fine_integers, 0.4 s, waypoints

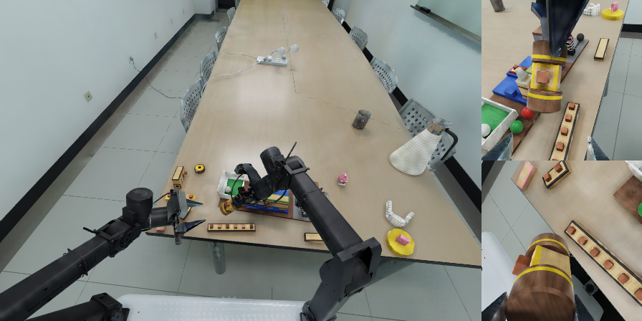R 305 -71 211, 0 66 -75, 53 -64 -56, 44. L 261 54 214, 32 -90 -30, -94 -28 -17, 51. Camera -64 -69 820, 67 0 -74, 2 -100 2
30507,-7058,21110,-23470,-6707,-2578,4357,26096,5446,21369,16359,-13799,13628,5051

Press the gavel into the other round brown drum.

29235,-4484,22075,-22406,-7641,-2615,0,26226,5360,21721,16280,-13707,13760,5164
